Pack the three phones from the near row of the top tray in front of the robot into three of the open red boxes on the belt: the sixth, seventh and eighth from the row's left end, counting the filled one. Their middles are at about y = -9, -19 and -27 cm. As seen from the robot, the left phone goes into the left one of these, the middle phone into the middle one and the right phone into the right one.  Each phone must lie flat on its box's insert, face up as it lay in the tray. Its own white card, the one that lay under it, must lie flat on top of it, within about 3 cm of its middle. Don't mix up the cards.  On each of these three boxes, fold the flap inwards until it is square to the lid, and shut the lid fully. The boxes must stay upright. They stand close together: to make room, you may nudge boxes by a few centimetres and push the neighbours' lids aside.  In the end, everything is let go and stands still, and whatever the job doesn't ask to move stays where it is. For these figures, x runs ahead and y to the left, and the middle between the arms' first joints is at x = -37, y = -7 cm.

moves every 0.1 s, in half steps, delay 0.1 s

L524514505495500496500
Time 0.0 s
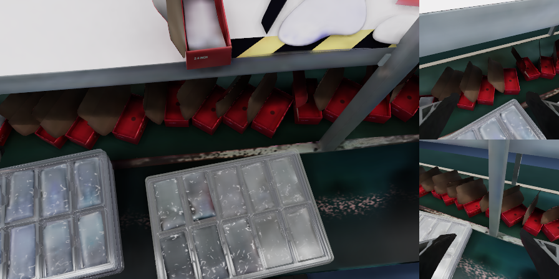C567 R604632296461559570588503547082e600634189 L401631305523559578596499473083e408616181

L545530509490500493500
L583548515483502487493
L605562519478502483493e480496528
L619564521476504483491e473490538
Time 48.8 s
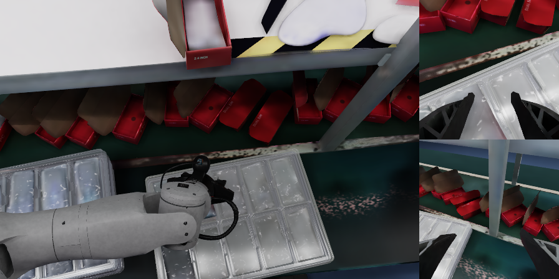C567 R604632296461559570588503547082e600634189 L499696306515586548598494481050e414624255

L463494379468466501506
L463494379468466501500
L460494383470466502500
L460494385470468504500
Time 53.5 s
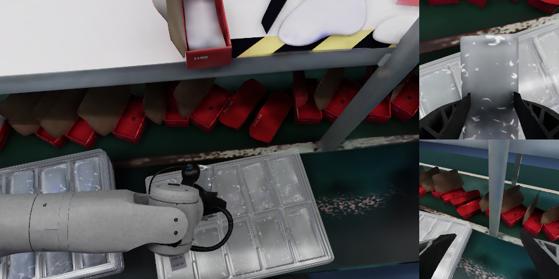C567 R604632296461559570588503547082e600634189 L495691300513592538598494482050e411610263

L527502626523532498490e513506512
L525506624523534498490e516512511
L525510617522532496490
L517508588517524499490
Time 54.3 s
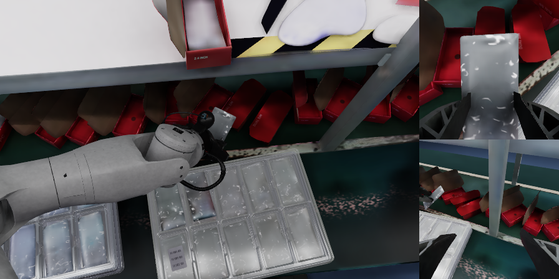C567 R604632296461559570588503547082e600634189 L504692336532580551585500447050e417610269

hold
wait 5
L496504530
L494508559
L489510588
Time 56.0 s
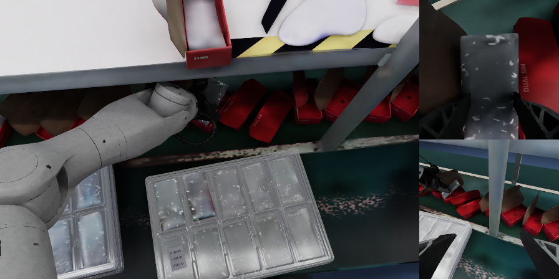C567 R604632296461559570588503547082e600634189 L500704366532580551584501446050e433615278

L485516510
L474506518
L467504520
L475502514e499506496
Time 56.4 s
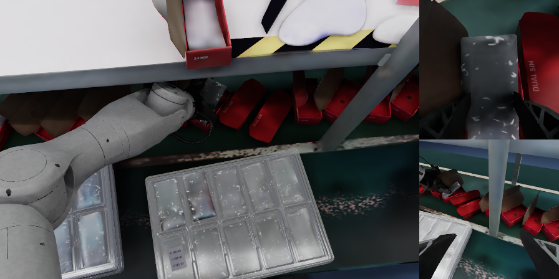C567 R604632296461559570588503547082e600634189 L498706368533580550584499445050e435616278

L488502507e497508495
L508504492
L519504485
L514502487
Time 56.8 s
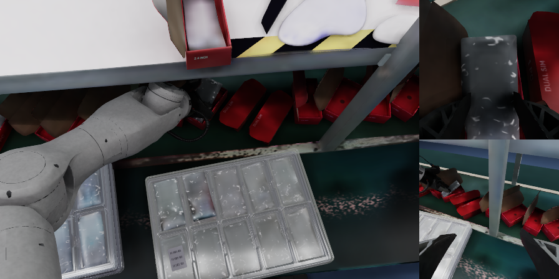C567 R604632296461559570588503547082e600634189 L496706369532580551584501446050e435616278

L504502495
L498502499500500500514
L500500500500500500510
L500500500500500500505
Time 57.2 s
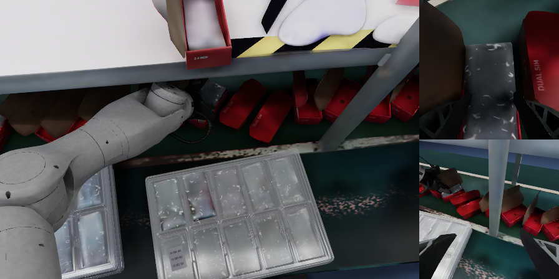C567 R604632296461559570588503547082e600634189 L497706368532580551584501446057e435617278

hold
hold
hold
L493482488
L486464475
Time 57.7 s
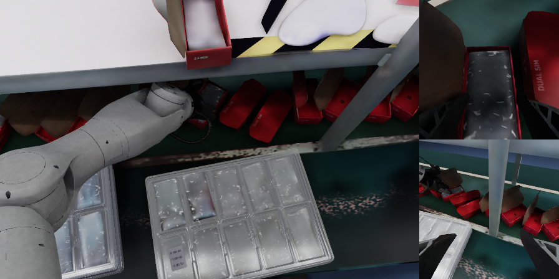C567 R604632296461559570588503547082e600634189 L497706368532580551584501446060e433616277

L477454442
L470456408
L467466381496496499500
L468472370492492500500e417506418
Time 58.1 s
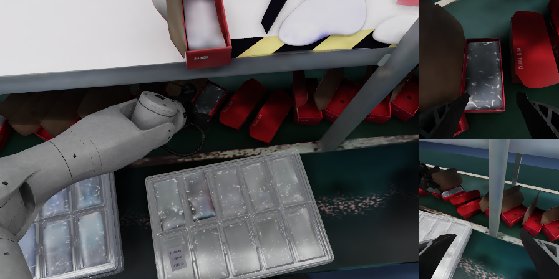C567 R604632296461559570588503547082e600634189 L492697355532580552585501447060e420613270

L479482363483484501495e439520422
L483492362477472500495
L492500359473468501493
L494504359470464504495
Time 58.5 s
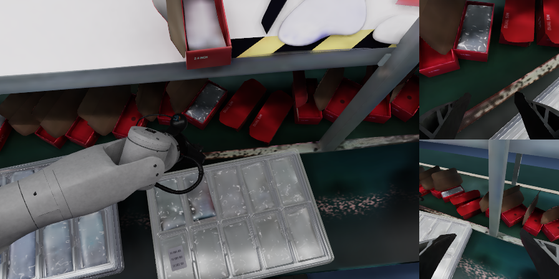C567 R604632296461559570588503547082e600634189 L487694328522586546592497461055e409615257

L498502360468462503495e496536463
L498502360468462501500e500538463
L499506356466460501500
L497504356466462503500
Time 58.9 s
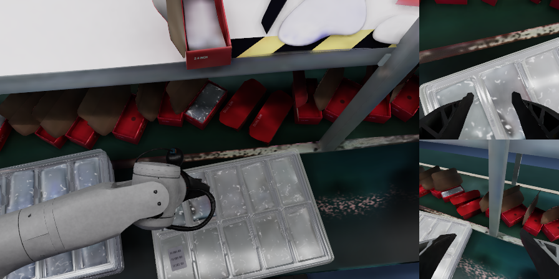C567 R604632296461559570588503547082e600634189 L484694300508595530599494491050e407620250

L497502362468464501500
L497502362468462501500
L494514380474470503500
L497524399481480501500
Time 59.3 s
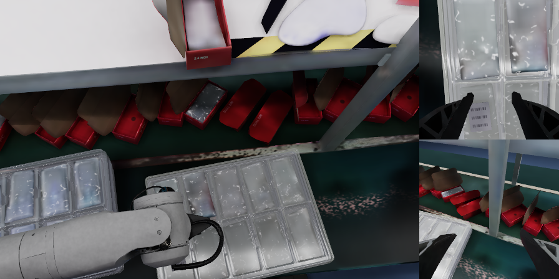C567 R604632296461559570588503547082e600634189 L483695273500600510598498521050e407624246

L496538426489490501500e494498492
L498544449494498500500e496494501
L495526480
L497508495
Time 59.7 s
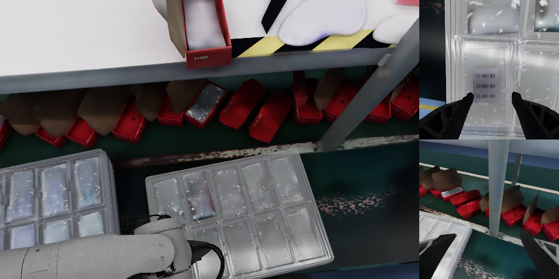C567 R604632296461559570588503547082e600634189 L483701260500600503596500527050e407625243

hold
hold
L498504499
L498508499
L497510497502500501500
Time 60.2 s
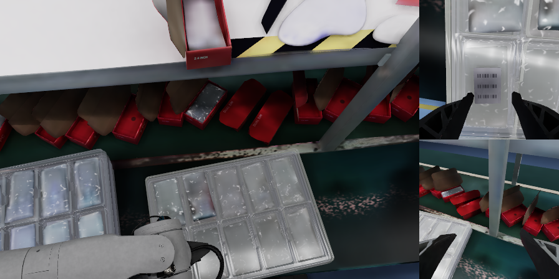C567 R604632296461559570588503547082e600634189 L482702260499600503596500528050e406624243

L497512495e500490515
L498508493e500486521
L495506503
L499508504
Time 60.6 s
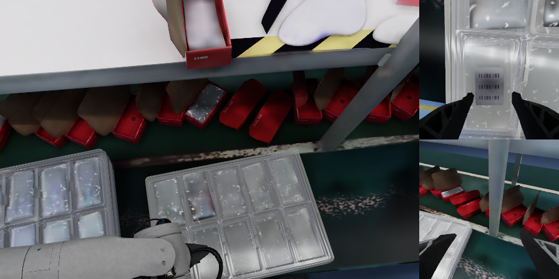C567 R604632296461559570588503547082e600634189 L482704260499600504596500528050e406623245

L500510500
L501510498e503494518
L501512496e505490520
L499510502
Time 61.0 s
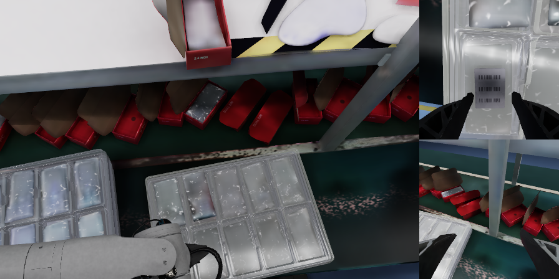C567 R604632296461559570588503547082e600634189 L482706260499600503596500528050e406622246

L501508502
L502508501
L501510498
L501510496e506494516
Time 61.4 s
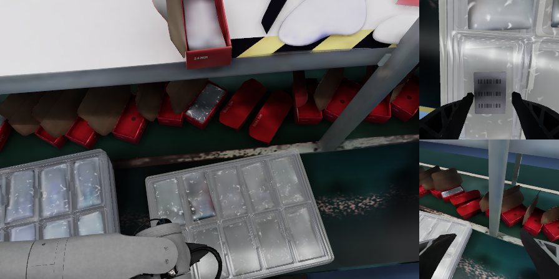C567 R604632296461559570588503547082e600634189 L482708260499600504596500528050e407622248

L501508498499500502460e505490520
L500500500500500500460
L500500500500500500463
L500500500500500500466
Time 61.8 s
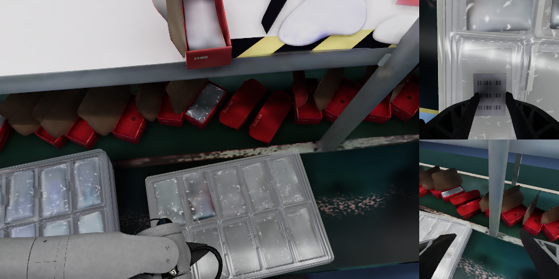C567 R604632296461559570588503547082e600634189 L482708261499600504596499528035e407621249

L500500500500500500466
L501476504500500500466
L502454509
L507444533504506499490
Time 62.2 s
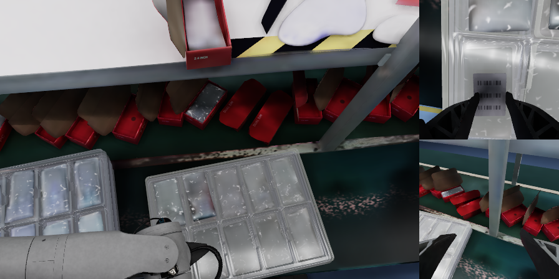C567 R604632296461559570588503547082e600634189 L482705261499600504596500528035e407620250

L509446550509512498490
L516462590519522497490
L521480616526532497490e509472536
L521488631528534496490e509472534
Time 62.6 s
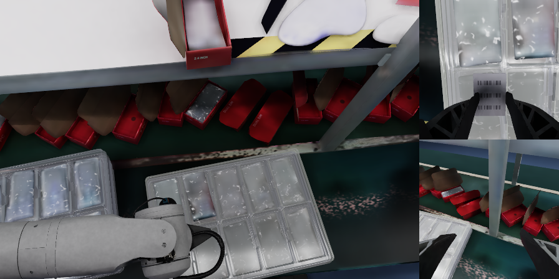C567 R604632296461559570588503547082e600634189 L484697274502599512599496516035e407616254

L519490632528534497490
L516494633528534497490
L519496632528534497490
L515498629528534497490
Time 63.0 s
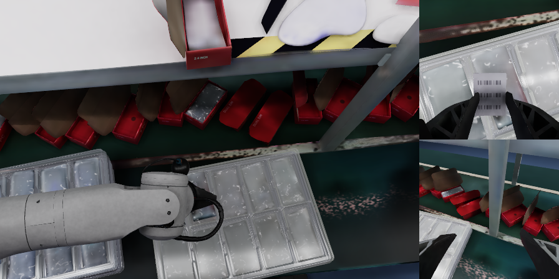C567 R604632296461559570588503547082e600634189 L489695301511595531599493488035e409612259

L518502628528534497490e514512510
L515506629526534497490e518518509
L519510624524534496490
L514512620521528498490
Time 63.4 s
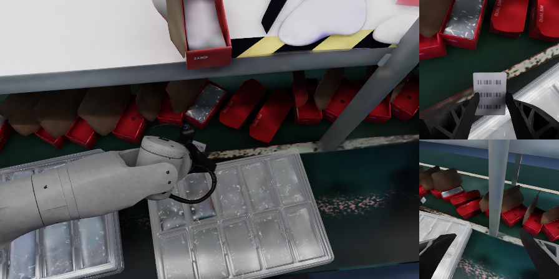C567 R604632296461559570588503547082e600634189 L493696328524586545592495461035e412612263

L512512618519524499490
L509514608514516502490e545518531
L507516602508508500490e553522532
L512522591
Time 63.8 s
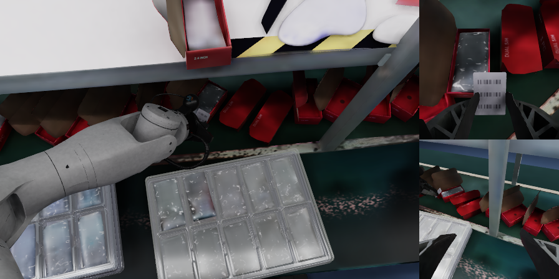C567 R604632296461559570588503547082e600634189 L495698351532580551585500447035e420614269

L507522587
L510520567
L508524544
L509532521
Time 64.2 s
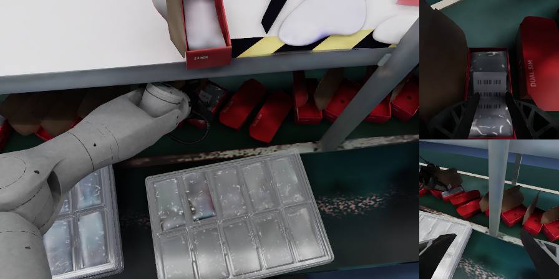C567 R604632296461559570588503547082e600634189 L496702367532580551585500447035e431616276

L509534511
L508522500499502502514
L505510495499502502512
L504506493498500499511e500512494
